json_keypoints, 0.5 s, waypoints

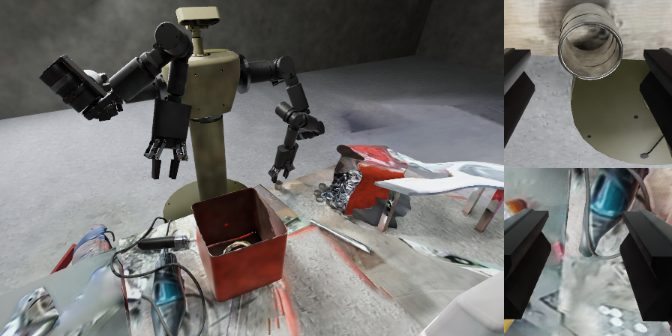R 450 -280 387, 27 -36 -89, -11 91 -40, 37. L 261 249 64, -23 0 -97, 5 -100 -1, 54. Camera 1097 -350 821, -73 39 -56, 47 88 0
{"right": {"points": [417.5, -236.8, 494.4, 452.8, -305.7, 398.5, 446.7, -253.9, 375.8]}, "left": {"points": [288.1, 249.5, 181.1, 262.9, 212.4, 63.8, 259.2, 286.3, 64.5]}}

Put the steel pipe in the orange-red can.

{"right": {"points": [417.6, -236.8, 494.5, 453.0, -306.4, 398.8, 446.7, -253.2, 375.5]}, "left": {"points": [436.7, 231.8, 197.9, 469.2, 204.7, 79.4, 443.9, 276.0, 80.3]}}
